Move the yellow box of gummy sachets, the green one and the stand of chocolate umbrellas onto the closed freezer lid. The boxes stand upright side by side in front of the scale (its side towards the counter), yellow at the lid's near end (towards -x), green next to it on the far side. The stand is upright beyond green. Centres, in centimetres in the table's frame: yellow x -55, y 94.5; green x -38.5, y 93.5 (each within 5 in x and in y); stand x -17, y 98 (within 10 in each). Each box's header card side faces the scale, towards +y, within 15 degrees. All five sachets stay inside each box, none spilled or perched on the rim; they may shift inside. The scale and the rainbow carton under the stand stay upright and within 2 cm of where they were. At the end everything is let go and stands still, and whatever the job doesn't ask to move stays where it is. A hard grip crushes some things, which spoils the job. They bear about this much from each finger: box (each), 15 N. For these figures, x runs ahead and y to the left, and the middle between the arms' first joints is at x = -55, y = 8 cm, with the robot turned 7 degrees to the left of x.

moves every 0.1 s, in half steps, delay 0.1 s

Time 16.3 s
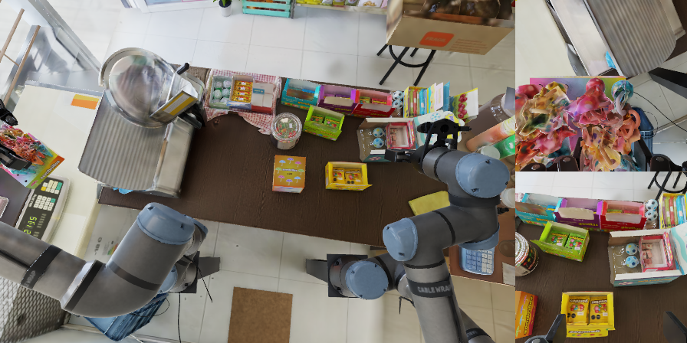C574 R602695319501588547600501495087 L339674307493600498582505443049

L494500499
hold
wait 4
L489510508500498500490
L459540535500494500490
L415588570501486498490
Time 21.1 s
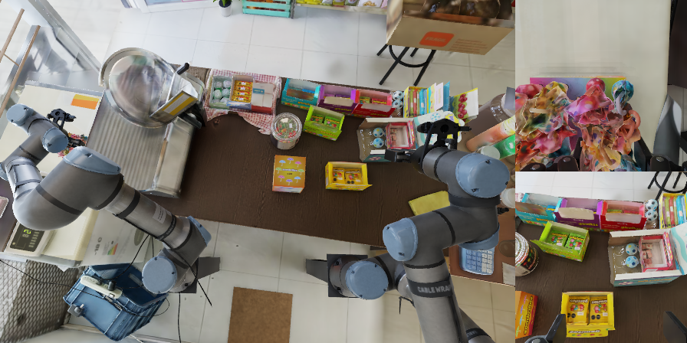C574 R602695319501588547600501495087 L299787359500600500598500481049

L500504500500500500510
L500502500500500500510
L500500500500500500509
hold
hold
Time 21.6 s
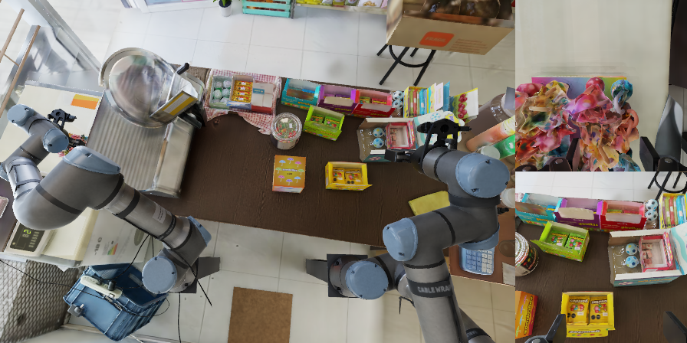C574 R602695319501588547600501495087 L299787359500600500598500481059

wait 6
L500488500
L500476500
L499464502
L496452503
L496454503
L497452501
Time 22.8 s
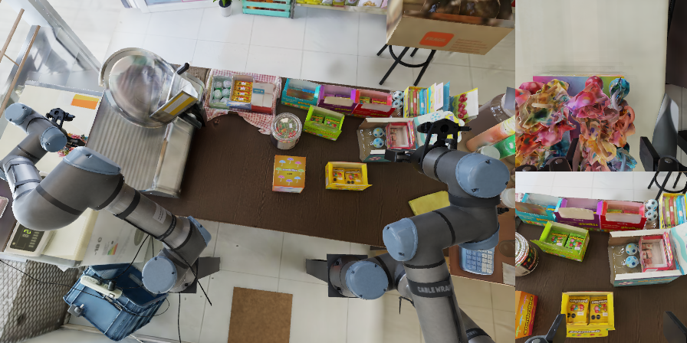C574 R602695319501588547600501495087 L299784359500600499598500481059

L497450501
L497448501
L497446501
L497450501
L499462502
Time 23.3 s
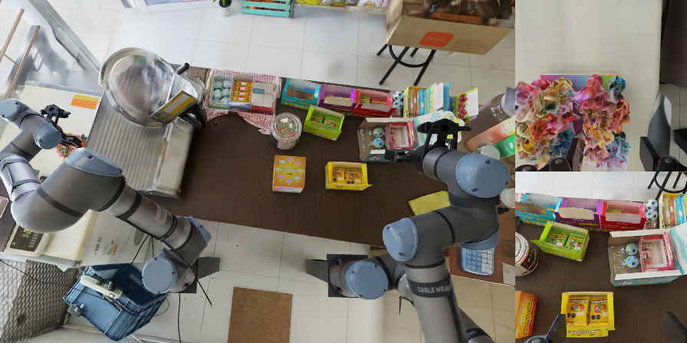C574 R602695319501588547600501495087 L299777359500600499598500481059

L499474502
L499484502
L497488501
L497492501
L497494501
